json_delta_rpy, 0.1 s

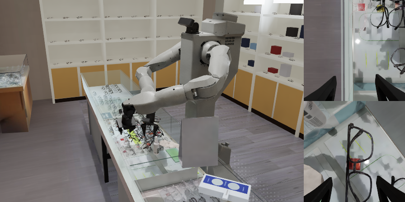R 481 208 64, 21 39 -89, 83 -56 -5, 60. L 654 274 146, 0 -43 -90, -100 -1 1, 52. Camera 990 1709 877, -31 -89 -34, -94 33 0

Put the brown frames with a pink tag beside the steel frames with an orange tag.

{"right": {"position": {"x": -1.3, "y": -13.1, "z": 13.1}, "rotation": {"roll": 0.0, "pitch": 0.2, "yaw": 0.0}}, "left": {"grip": 0.57}}
